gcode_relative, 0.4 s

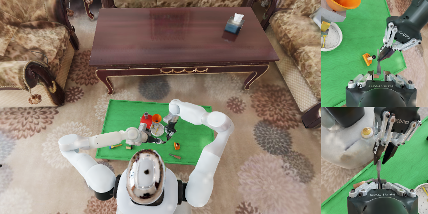R 382 -84 384, -45 10 -89, 59 78 -22, 6. L 351 -51 402, 14 -68 -72, -27 -72 64, 25. Camera -85 -34 1651, 51 2 -86, 8 -100 2

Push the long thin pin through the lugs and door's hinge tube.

T1 G91 G1 X0.0 Y0.0 Z0.0 A0.1 B0.1 C0.0 S0.0
T2 G91 G1 X-3.1 Y-1.0 Z-1.3 A0.0 B-0.2 C0.0 S0.0
